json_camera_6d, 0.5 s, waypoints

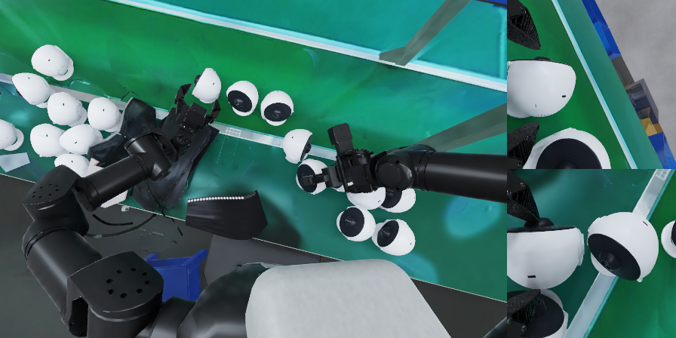R 212 22 840, -18 5 98, 95 -26 19, 85. L -172 -276 897, 23 -83 51, 83 44 34, 92. Camera 932, -1 -17 -99
{"right": {"position": [0.212, 0.022, 0.840], "rotation": [-0.262, -0.965, 0.001, 0.948, -0.257, 0.190], "gripper": 0.085}, "left": {"position": [-0.172, -0.276, 0.897], "rotation": [0.505, -0.342, -0.792, 0.831, 0.439, 0.340], "gripper": 0.092}}

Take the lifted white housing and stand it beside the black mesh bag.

{"right": {"position": [0.198, 0.001, 0.750], "rotation": [-0.642, -0.726, -0.247, 0.729, -0.677, 0.098], "gripper": 0.075}, "left": {"position": [-0.120, -0.204, 0.782], "rotation": [0.601, -0.247, -0.760, 0.621, 0.743, 0.249], "gripper": 0.092}}
